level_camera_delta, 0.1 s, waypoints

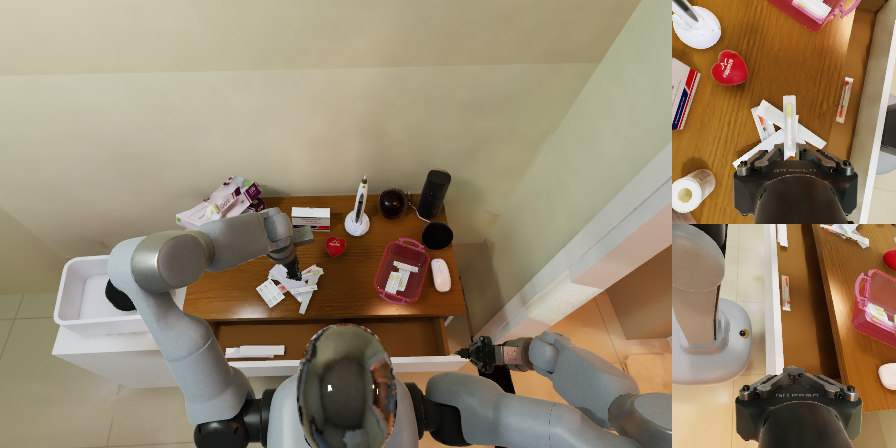R 356 1179 295, -47 85 24, 4 -25 97, 0. L -96 1130 506, 16 99 4, 25 0 -97, 17. Camera 1240, 1 85 52, 100 -1 0

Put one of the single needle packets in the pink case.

R499499500500500501501 L600487529506517488494
